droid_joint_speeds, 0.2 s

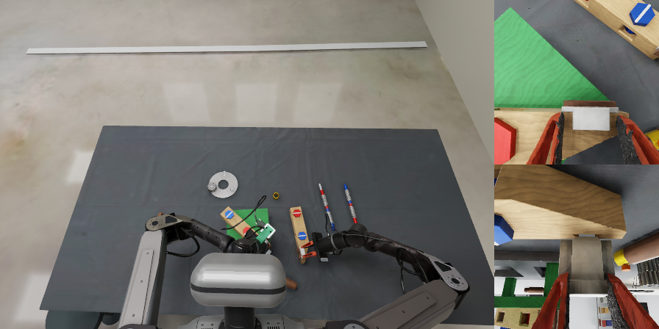R joints 13 112 -57 8 -45 123, 301 -232 85, -7 64 -76, -99 -11 0, 25. L joints -20 172 -51 49 92 -72, 323 -68 143, 36 -36 -86, -71 -71 0, 38. Camera 52 -24 1212, 50 1 -87, -1 -100 -2

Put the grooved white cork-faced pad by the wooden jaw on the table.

[-0.02, -0.02, -0.01, 0.02, 0.00, -0.04, 1.00, 0.00, 0.00, 0.00, 0.00, -0.01, 0.01, 0.60]
